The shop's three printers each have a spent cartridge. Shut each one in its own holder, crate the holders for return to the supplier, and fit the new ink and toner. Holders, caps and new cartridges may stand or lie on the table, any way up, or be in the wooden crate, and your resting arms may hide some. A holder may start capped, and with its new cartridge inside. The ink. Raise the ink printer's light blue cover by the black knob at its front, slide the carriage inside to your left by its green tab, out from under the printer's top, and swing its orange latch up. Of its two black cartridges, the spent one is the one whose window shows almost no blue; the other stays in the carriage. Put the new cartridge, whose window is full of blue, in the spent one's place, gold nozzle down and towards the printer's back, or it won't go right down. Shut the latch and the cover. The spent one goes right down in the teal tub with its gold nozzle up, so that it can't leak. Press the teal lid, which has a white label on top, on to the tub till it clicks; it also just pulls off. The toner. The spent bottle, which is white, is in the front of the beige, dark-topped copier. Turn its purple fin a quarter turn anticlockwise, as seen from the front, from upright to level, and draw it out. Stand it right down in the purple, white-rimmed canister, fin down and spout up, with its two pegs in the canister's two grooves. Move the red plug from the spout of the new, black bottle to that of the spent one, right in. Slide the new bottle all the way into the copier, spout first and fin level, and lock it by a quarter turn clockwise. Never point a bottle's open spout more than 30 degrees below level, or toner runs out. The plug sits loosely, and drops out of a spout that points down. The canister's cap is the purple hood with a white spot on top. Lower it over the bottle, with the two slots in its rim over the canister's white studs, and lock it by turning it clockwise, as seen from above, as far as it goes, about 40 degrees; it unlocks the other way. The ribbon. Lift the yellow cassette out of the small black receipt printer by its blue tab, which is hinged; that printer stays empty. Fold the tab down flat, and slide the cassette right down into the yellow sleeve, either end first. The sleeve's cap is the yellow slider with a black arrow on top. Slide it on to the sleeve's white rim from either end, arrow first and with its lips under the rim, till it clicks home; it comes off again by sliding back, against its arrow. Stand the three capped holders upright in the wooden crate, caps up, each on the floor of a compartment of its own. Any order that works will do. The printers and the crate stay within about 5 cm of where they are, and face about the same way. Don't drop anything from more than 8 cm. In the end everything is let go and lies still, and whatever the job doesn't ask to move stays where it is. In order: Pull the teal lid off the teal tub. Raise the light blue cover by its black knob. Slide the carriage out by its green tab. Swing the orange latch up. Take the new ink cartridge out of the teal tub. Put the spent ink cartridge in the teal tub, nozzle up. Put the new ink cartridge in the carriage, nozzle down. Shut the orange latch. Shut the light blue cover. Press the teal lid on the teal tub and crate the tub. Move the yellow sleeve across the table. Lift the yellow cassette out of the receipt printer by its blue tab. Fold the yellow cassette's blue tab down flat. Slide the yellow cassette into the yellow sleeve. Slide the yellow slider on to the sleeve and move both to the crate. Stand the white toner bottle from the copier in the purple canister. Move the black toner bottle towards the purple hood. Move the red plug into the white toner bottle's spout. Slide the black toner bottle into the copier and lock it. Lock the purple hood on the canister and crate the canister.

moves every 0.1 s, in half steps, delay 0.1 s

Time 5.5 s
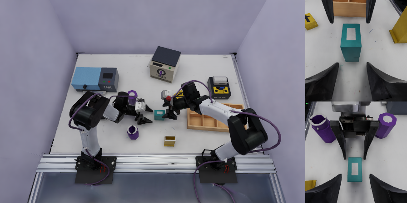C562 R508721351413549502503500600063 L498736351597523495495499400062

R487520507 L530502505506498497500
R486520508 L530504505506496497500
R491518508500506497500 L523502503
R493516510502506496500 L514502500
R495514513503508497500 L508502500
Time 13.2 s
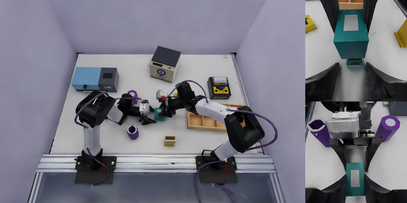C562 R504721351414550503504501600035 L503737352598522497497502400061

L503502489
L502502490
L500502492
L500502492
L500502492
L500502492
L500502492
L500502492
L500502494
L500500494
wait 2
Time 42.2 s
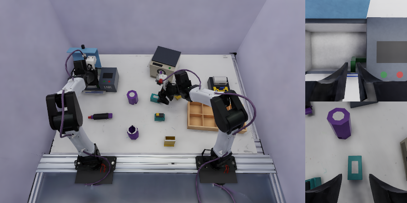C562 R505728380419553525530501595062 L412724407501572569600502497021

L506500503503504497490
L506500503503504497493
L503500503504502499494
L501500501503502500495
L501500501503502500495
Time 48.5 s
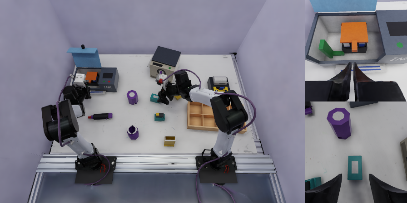C562 R505727380419553525530501595062 L402724397504533594600501495005

L505490517510496499500
L502488511507496499500
L500486508507496499500
L501488507506498497500
L503488506
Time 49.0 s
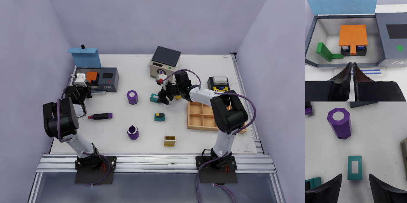C562 R505727380419553525530501595062 L403725398504530595600502496005

L501492504
L503494503
L503496503
L501496501
hold
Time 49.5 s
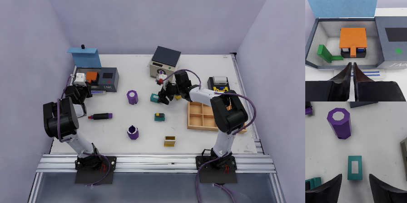C562 R505727380419553525530501595062 L403723399504528596600501496005

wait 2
L501508510
L502516520
L505520528
L503516535
L498484535507498502500
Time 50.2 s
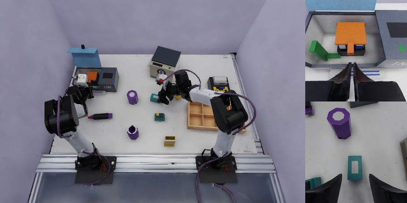C562 R505727380419553525530501595062 L404728400504531595600500496005

L494466528508498503500
L491456522510498502500
L491448522513498505500
L489440524513500505500
L491434522515500505500
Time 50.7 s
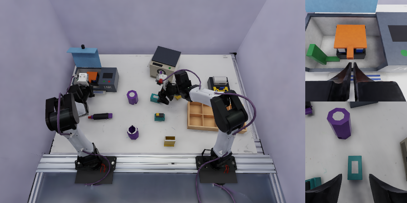C562 R505727380419553525530501595062 L404728402503530595600500497005

L492430521513500505500
L494432520511500503500
L495434518507500502500
L498430521506500503500
L499428528499500501500
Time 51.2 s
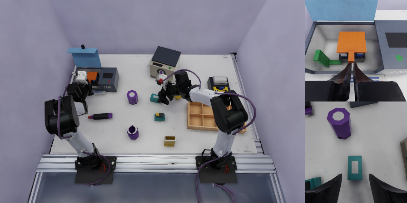C562 R505727380419553525530501595062 L404723402503529596600500497005

L499426534493500501500
L499428542491502503500
L500436541489502502500
L500450535487500501500
L502458531486500502500
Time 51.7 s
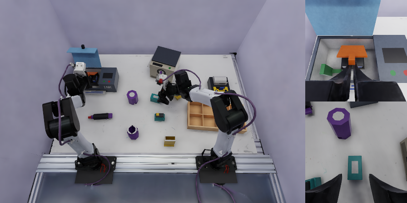C562 R505727380419553525530501595062 L404715409503533594600499497005

L502460531486500502500
L500460535486500502500
L500466535487502504500
L499476531487502504500
L499488525486502502500
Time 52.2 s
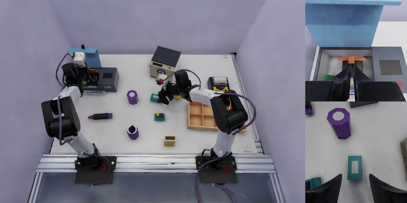C562 R505727380419553525530501595062 L405708415503538592600499497005

L498494516489502502500
L498492516490502504500
L501488516493502504500
L499486520493502504500
L499482523494502505500
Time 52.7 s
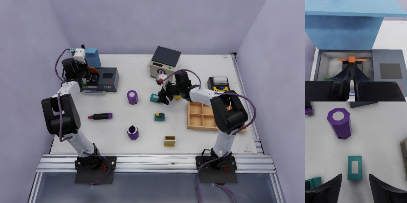C562 R505727380419553525530501595062 L404708418503544590600498498005

L501482521494502505500
L501484516497502506500
L500486511
L500486508
L500486508
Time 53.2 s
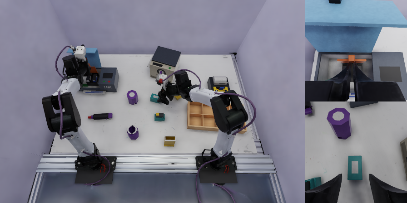C562 R505727380419553525530501595062 L405707420502546589600499498005

L500486508
L500484508
L498486507
L498488507
L498492504
hold
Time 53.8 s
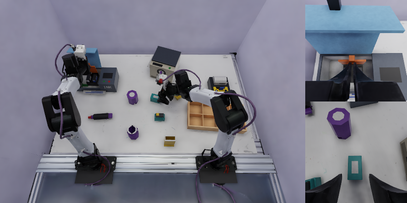C562 R505727380419553525530501595062 L405706421502546589600501497005

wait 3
L495492480
L491484462
L509474439
L529466417
L531468425
L546476432501500499500
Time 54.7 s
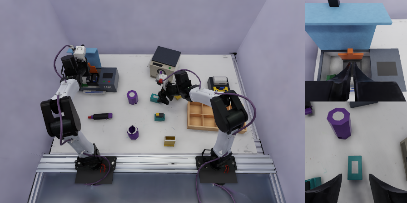C562 R505727380419553525530501595062 L406702415502546589600501497005

L561496440501500499500
L574518433
L577514433500496497500
L571496438506492497500
L565490441507490496500
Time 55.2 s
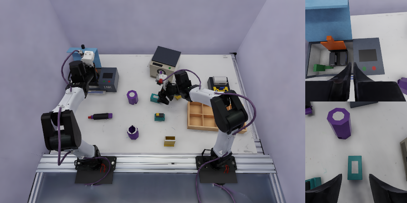C562 R505727380419553525530501595062 L420701404505546589600503492005

L565490444510490496540
L563494444509488495540
L561498445507488496540
L560498444507488496529
L560498444507486496524
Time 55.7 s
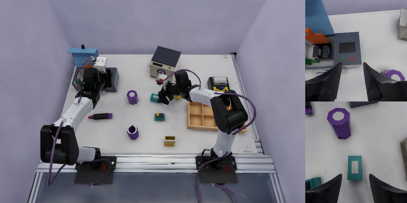C562 R505727380419553525530501595062 L436698395506543590600504491053

L555502442506486495512
L555502445506486495500
L553506445506484495500
L551510444504484496500
L550512442503484497500
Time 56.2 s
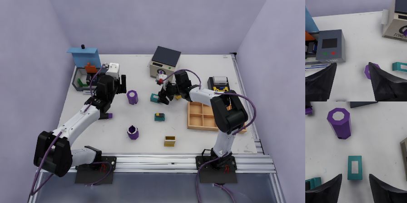C562 R505727380419553525530501595062 L453696386508539592599503490071

L547510442503484497500
L543510443503482497500
L541512442503482497500
L541514442501482499500
L541514445500482500500
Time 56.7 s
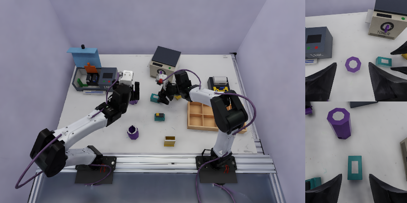C562 R505727380419553525530501595062 L469695375509535593599502489071

L543516449500482500500
L545510452501482501500
L547500456504482499500
L548496455504482499500
L547496456506482500500
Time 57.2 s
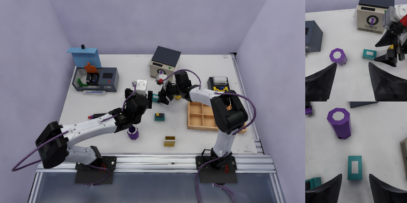C562 R505727380419553525530501595062 L484696365509534594599503490071

L545498457506482500500
L544504456506482500500
L542508455507482502500
L541510456507484502500
L528536465507484504500
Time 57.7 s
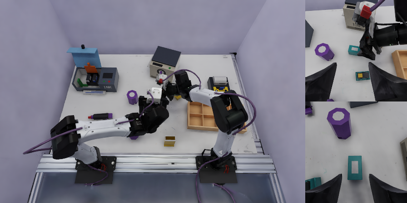C562 R505727380419553525530501595062 L500695355508532594600502491071

L514560474507484504500
L502574482507484504500
L498582486508486503500
L493578487508488500500
L486576491507488499500
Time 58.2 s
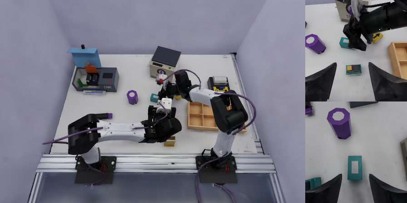C562 R505727380419553525530501595062 L508706349505531595600504493071

L483566494507490499500
L482542498507490499500
L479536498507490499500
L477532499507490499500
L476534498507492502500
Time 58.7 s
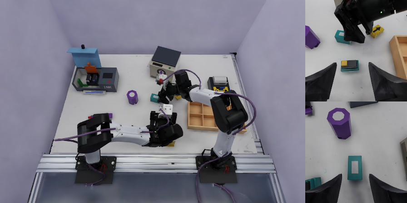C562 R505727380419553525530501595062 L510715348505530595600503494071

L472538496507492504500
L472534496505492506500
L472532496507492504500
L472530496504492504500
L472530496504492504500
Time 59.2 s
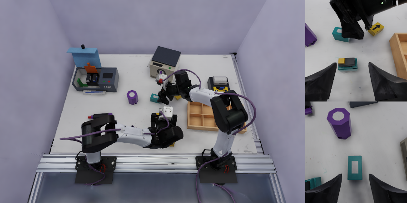C562 R505727380419553525530501595062 L511719348505529596600502494071

L470524498505492506500
L469520499505492506500
L469516499505492506500
L467514500505492506500
L466514499504492507500
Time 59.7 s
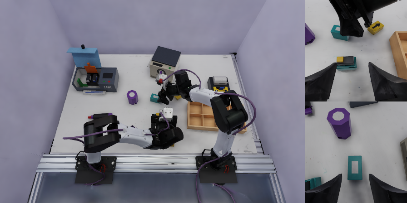C562 R505727380419553525530501595062 L511721347505529596600501495071

L466516499504492507500
L470514501504494507500
L479508501503496506500
L489504500
hold
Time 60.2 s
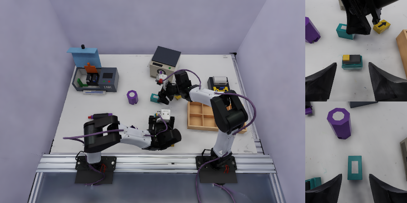C562 R505727380419553525530501595062 L507723347501527596600504497071

hold
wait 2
L501502504
L500506511
L498508516499500499500
L497512520
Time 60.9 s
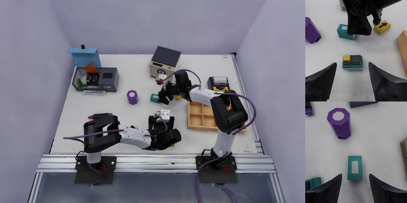C562 R505727380419553525530501595062 L507722347501526596600503498071

L498514521
L498514524499500499500
L501512521
L504512519
L505512520497504497500
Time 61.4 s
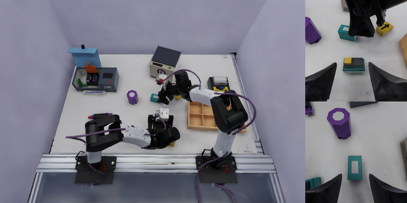C562 R505727380419553525530501595062 L506724350500525597600503500071

L504516521496504496500
L502518523496504496500
L505518523496506496500
L508514520496506496500
L508510514497506497500
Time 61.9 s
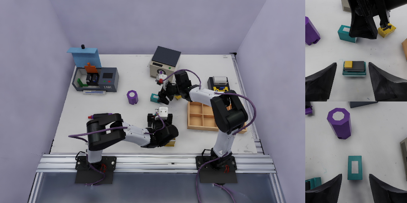C562 R505727380419553525530501595062 L505726353499525597600501500071

L510506510496506498500
L507504507496506498500
L505506506497506500500
L504504507
L503504506
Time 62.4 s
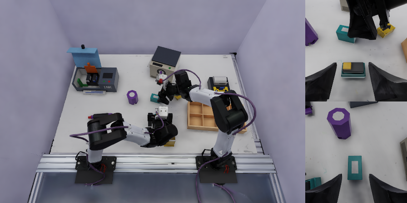C562 R505727380419553525530501595062 L506726353501526597600500499071

L504502504
L504502502
hold
hold
hold
